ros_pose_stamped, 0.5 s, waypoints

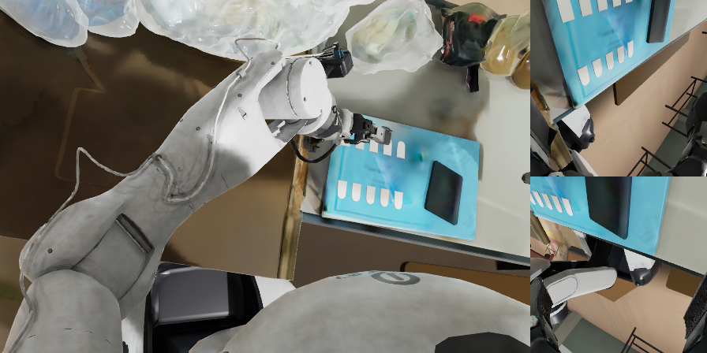R 260 -560 137, 0 54 -84, -23 -82 -53, 120. L 353 -186 141, -6 -75 -66, -19 -64 74, 119. Camera 148 199 852, 18 -29 -94, -6 -96 29
right_pose: {position: {x: 0.2596, y: -0.5604, z: 0.1366}, orientation: {x: -0.952, y: 0.111, z: 0.033, w: 0.282}}
right_gripper: {position: 0.1195}
left_pose: {position: {x: 0.3531, y: -0.1859, z: 0.1407}, orientation: {x: 0.907, y: -0.099, z: 0.009, w: 0.410}}
left_gripper: {position: 0.1194}

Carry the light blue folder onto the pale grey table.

finished: true
